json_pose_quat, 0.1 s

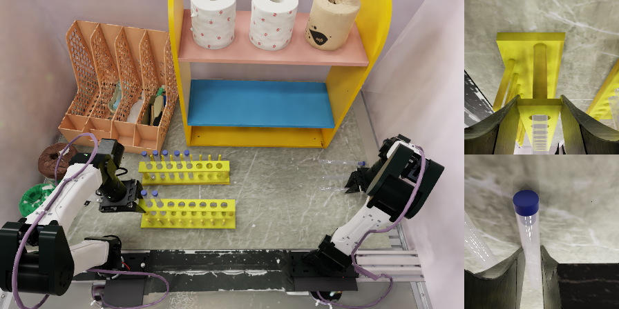R 241 -438 14, 1 6 -100, -100 5 0, 13. L 162 234 78, -1 -13 -99, 100 -2 0, 37. Camera -187 2 942, 52 -4 -85, -2 -100 4
{"right": {"position": [0.241, -0.438, 0.014], "rotation": [0.024, -0.689, 0.724, 0.021], "gripper": 0.013}, "left": {"position": [0.162, 0.234, 0.078], "rotation": [0.043, 0.711, 0.700, -0.047], "gripper": 0.037}}

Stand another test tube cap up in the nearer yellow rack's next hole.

{"right": {"position": [0.241, -0.438, 0.017], "rotation": [0.020, -0.690, 0.724, 0.023], "gripper": 0.000}, "left": {"rotation": [0.043, 0.712, 0.699, -0.047], "gripper": 0.018}}
